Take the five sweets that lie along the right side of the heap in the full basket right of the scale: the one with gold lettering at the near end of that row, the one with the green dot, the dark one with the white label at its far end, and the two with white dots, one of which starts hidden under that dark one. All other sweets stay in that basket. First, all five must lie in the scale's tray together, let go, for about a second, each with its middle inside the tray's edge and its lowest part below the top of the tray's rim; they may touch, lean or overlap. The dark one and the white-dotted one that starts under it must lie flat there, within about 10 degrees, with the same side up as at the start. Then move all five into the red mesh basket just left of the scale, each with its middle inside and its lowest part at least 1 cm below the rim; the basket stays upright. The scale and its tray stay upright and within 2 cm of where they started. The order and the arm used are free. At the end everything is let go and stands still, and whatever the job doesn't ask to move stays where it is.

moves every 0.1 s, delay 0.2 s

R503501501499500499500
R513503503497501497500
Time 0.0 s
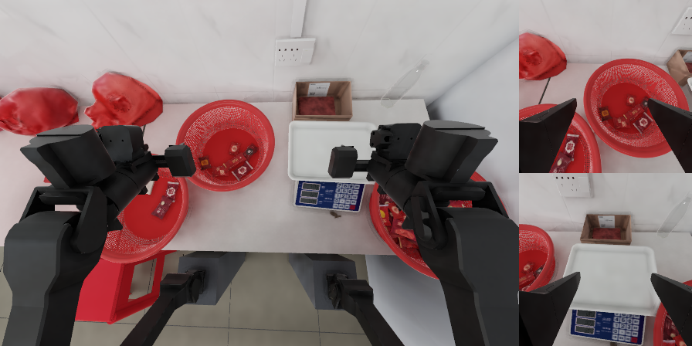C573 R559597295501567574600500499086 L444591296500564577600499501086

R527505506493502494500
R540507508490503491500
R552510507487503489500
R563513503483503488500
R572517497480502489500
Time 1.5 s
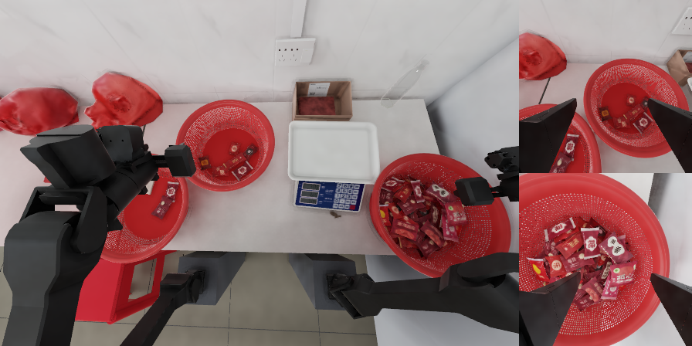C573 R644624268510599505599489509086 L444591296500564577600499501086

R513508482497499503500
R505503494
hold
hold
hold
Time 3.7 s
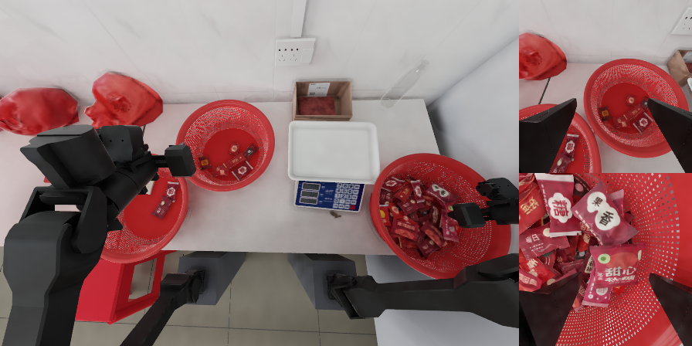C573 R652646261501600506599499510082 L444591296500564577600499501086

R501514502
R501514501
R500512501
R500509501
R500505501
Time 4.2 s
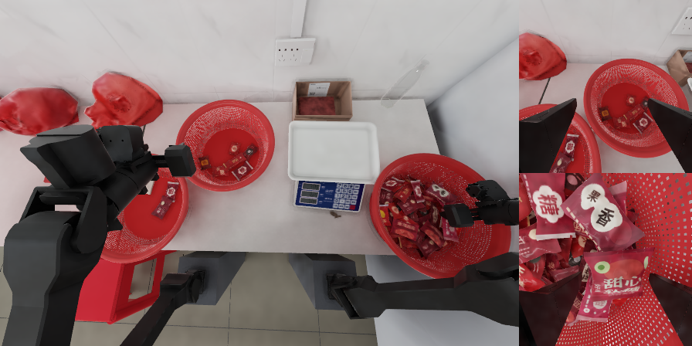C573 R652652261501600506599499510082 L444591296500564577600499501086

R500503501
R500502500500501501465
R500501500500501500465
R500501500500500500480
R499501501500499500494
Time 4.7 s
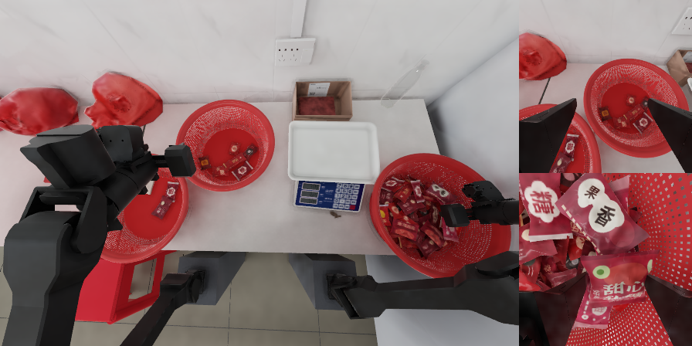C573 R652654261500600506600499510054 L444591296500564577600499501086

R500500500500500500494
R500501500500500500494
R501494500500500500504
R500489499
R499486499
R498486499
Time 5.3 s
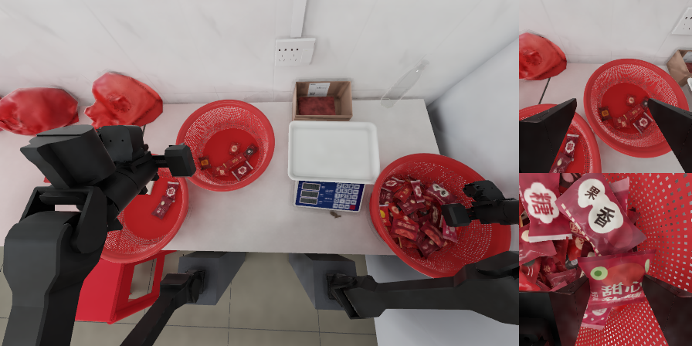C573 R652651261500600506600499510054 L444591296500564577600499501086

R498486499
R496485501500502500500
R496486501
R495486501500502500500
R495487501
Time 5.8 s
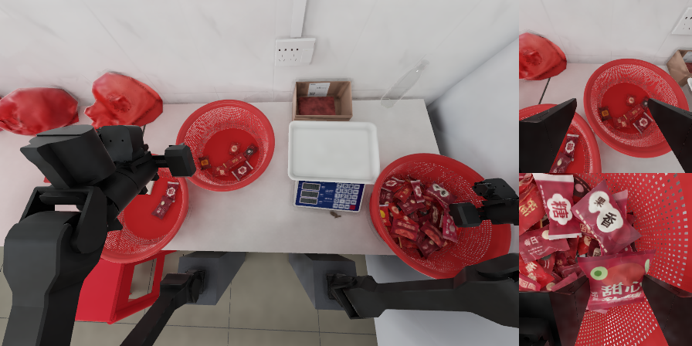C573 R650645261500600506600500508054 L444591296500564577600499501086

R494486501499502500500
R494486501
R495486501499502500500
R495486501
R495486501499502500500
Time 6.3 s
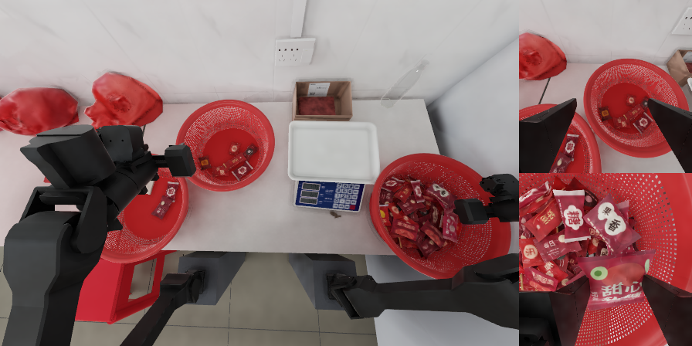C573 R648637262500600505600500506054 L444591296500564577600499501086

R494486501
R494486502500502500500
R494487501
R495487501499502500500
R495487501
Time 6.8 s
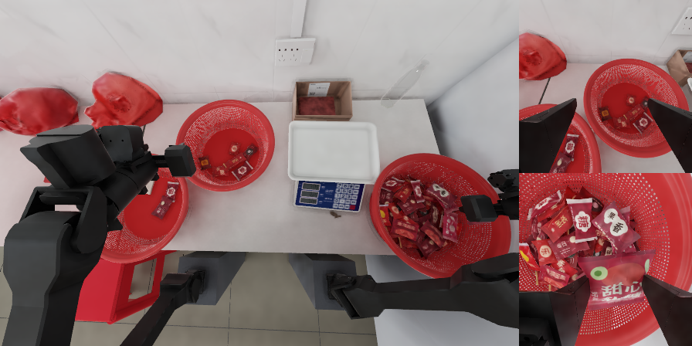C573 R646631262500600504600500503054 L444591296500564577600499501086

R494486501499502500500
R496492501
R499497500
hold
hold
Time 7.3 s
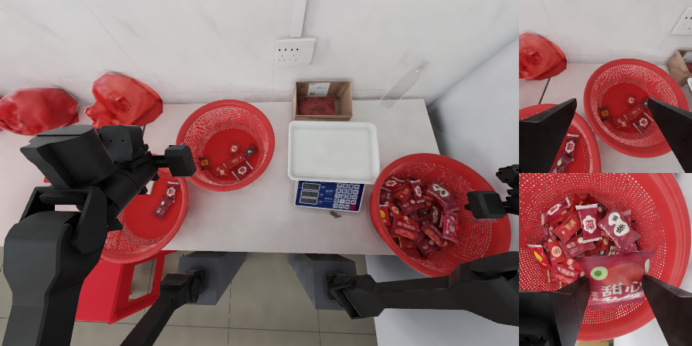C573 R644626263500600502600500501054 L444591296500564577600499501086

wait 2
R498501503
R491501512
R481502525
R470503536
R459504544501501501500
R449504548
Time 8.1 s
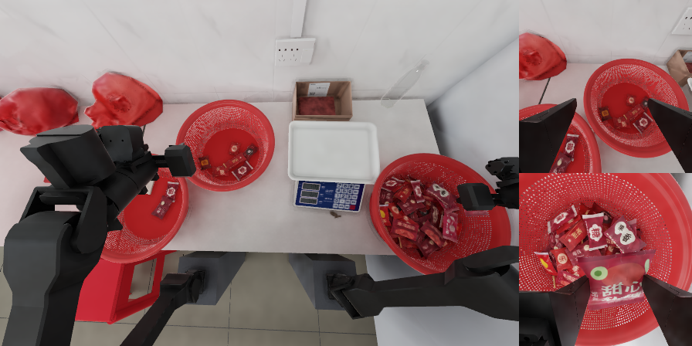C573 R637627271500600502600500501054 L444591296500564577600499501086

R439504550
R430505549500501501500
R423506544
R417506538
R414506530500501501500
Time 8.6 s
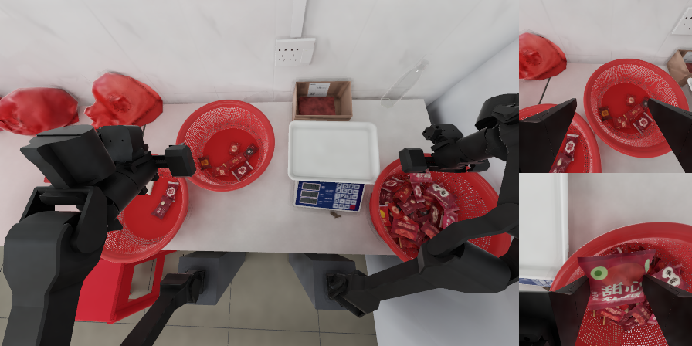C573 R601630297500600501600500499054 L444591296500564577600499501086

R412506522
R416506513
R420505506500501501500
R428504500
R438505495
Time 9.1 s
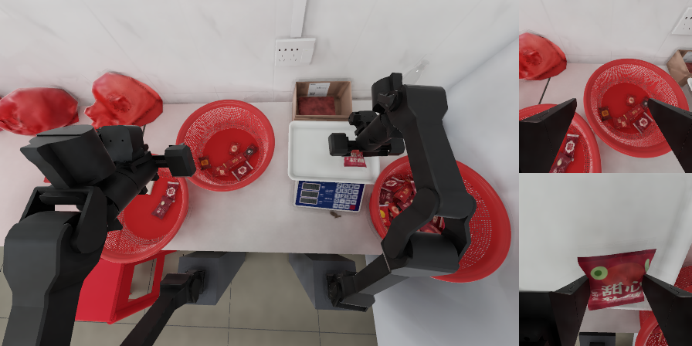C573 R562633304501600500600499499054 L444591296500564577600499501086

R450504493
R463503493
R479501496501501500500
R492500498
hold
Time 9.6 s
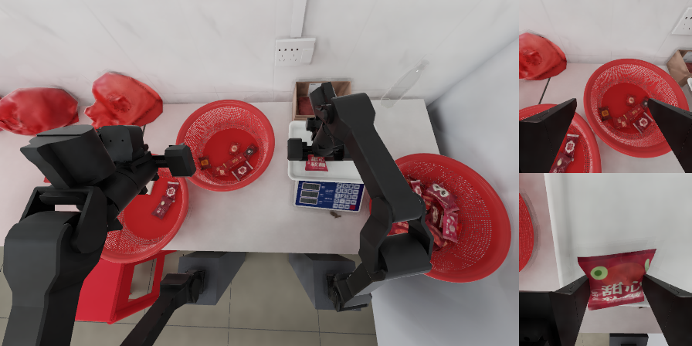C573 R540635301502600500600498498054 L444591296500564577600499501086

hold
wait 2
R500503501499503501500
R499508501498505501500
R498510501498504501500
R498511500499502501500
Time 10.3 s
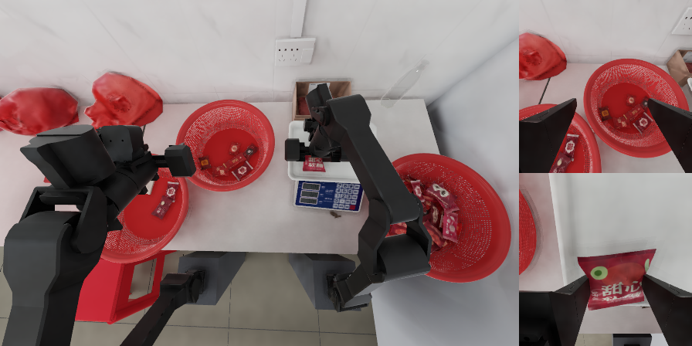C573 R540636301502600500600498494054 L444591296500564577600499501086

R499511500
R499510500
R499508500
R500507500
R500505500
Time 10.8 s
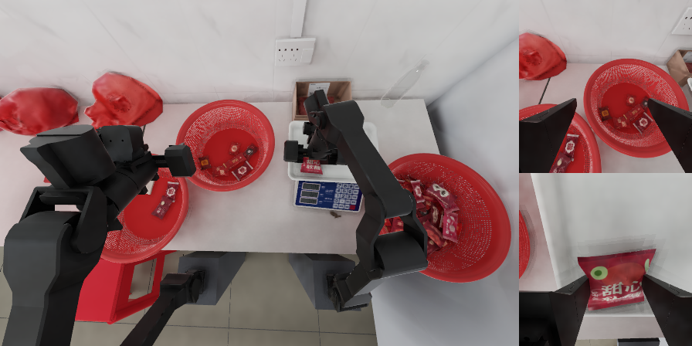C573 R539641301501600499600499492054 L444591296500564577600499501086

R499503501
R500501500500501500523
R500501500500500500523
R500501500500500500514
hold
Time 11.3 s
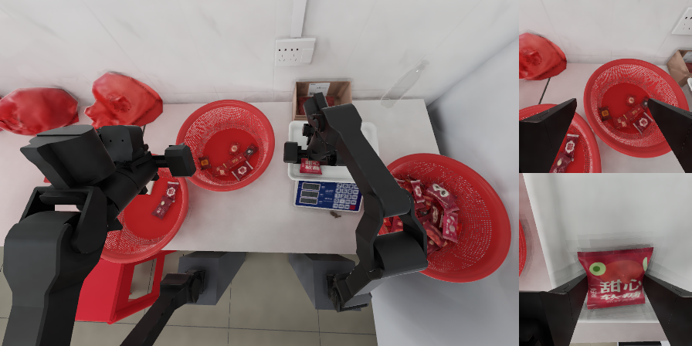C573 R539643301501600499600499492080 L444591296500564577600499501086

R499494500
R500488500
R500485500
R501486500
R503485499501501500500
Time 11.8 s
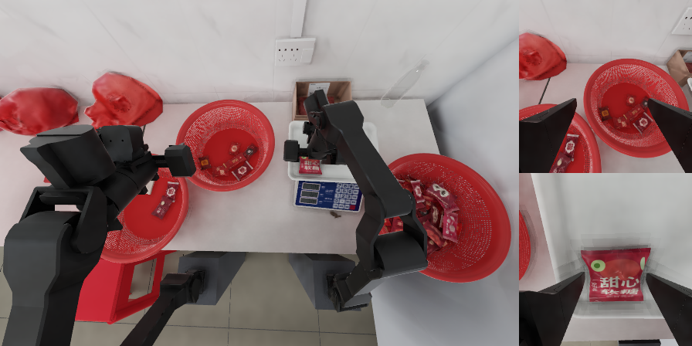C573 R539639301501600499600499492075 L444591296500564577600499501086

R504485499502503499500
R504485498503503499496
R505486498503503499500
R506486498503502499495
R506486498502503499500
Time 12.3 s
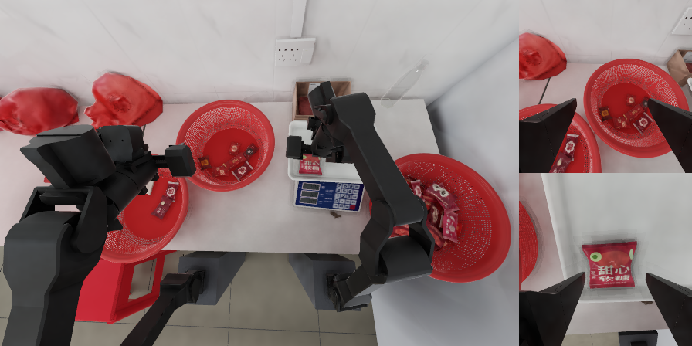C573 R541631301502600502599498488069 L444591296500564577600499501086

R506486498502503499500
R505487497502503500500
R505486498503502500496
R505485498503502499500
R505485498503503499495
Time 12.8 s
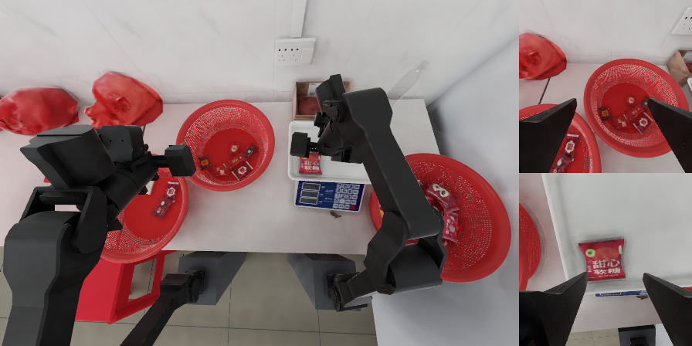C573 R544625300503600506599498484067 L444591296500564577600499501086

R506486498503503499500
R506486498503503499500
R506486498502503499500
R505486498502503500500
R505486498503502500500
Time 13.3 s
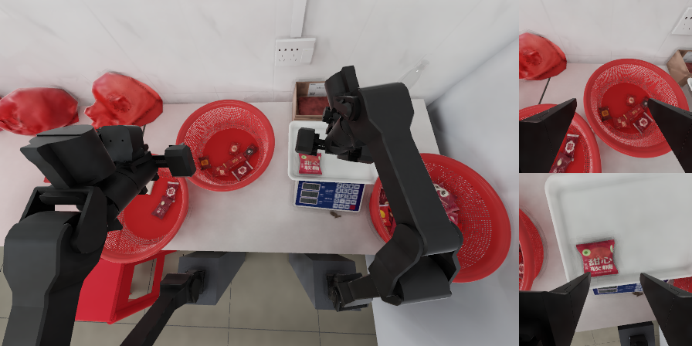C573 R546618299506599510598497479060 L444591296500564577600499501086

R506486498503502499495
R505486498503503499494
R503491499
R501496500
hold
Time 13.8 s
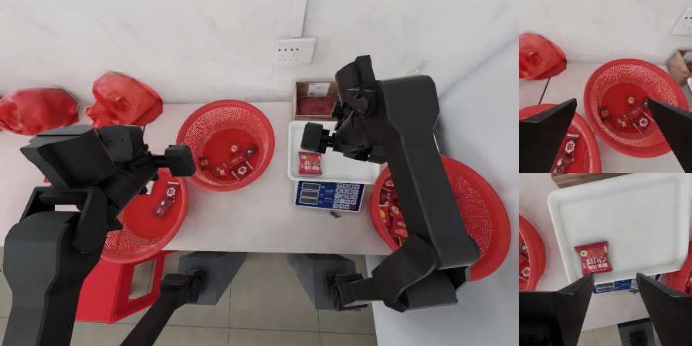C573 R549612299507599514597497475055 L444591296500564577600499501086

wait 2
R504501501
R515504503499500499500
R531510506498501498500
R546515507498501498500
R560518506498502497500
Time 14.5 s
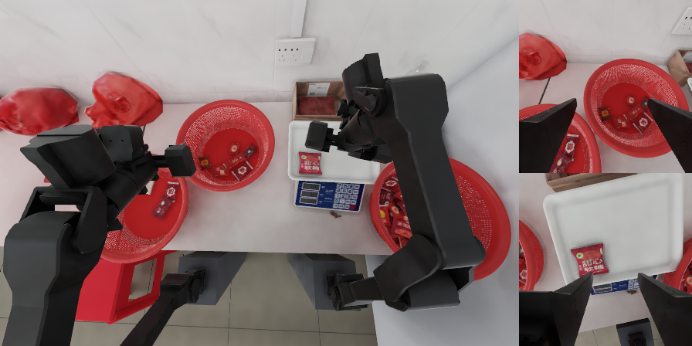C573 R555614300508599513597496474054 L444591296500564577600499501086

R572521502497502496500
R581524494496503496500
R588527485495503497500
R591527475495503497500
R590528465495502498500
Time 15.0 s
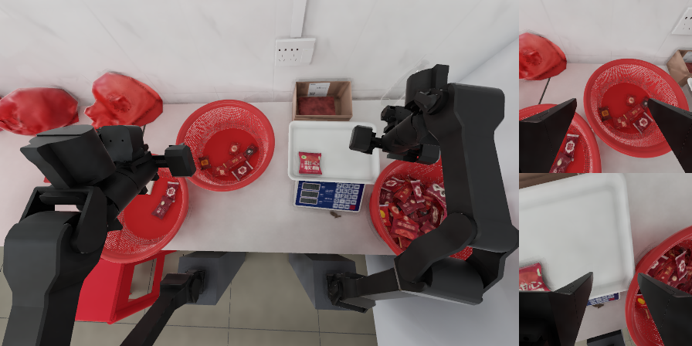C573 R591625299513599507595490470054 L444591296500564577600499501086

R586528456495502499500
R579528448494503499500
R569526445495502499500
R558524444496502500500
R548521446496502501500
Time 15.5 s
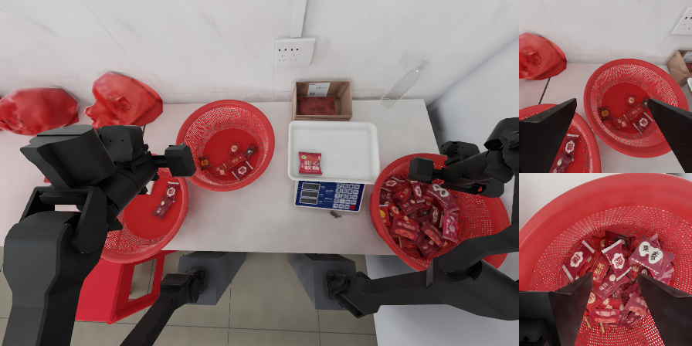C573 R633639276514599498593486467054 L444591296500564577600499501086

R536518453496502501500
R524514464
R514508478
R505503492
hold
